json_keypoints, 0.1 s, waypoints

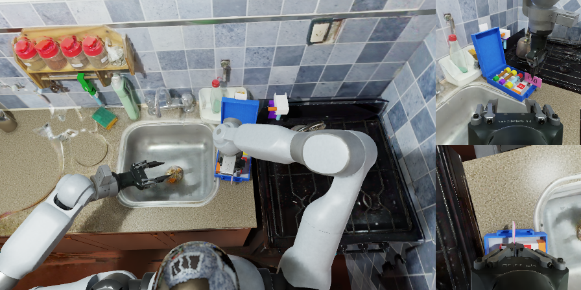R 411 -90 83, 1 -4 -100, 22 97 -4, 2. L 388 152 196, 41 -77 -50, -88 -47 0, 52. Camera 21 -42 1143, 43 1 -90, -3 -100 -2
{"right": {"points": [410.6, -84.9, 202.7, 408.7, -100.9, 83.3, 413.7, -79.2, 82.4]}, "left": {"points": [339.6, 243.6, 255.8, 356.7, 135.0, 195.8, 419.9, 168.5, 195.8]}}

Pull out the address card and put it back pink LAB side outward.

{"right": {"points": [407.9, -83.8, 202.4, 410.2, -95.4, 82.6, 405.8, -75.9, 82.3]}, "left": {"points": [340.0, 243.3, 255.9, 357.1, 134.6, 196.0, 420.3, 168.2, 195.9]}}
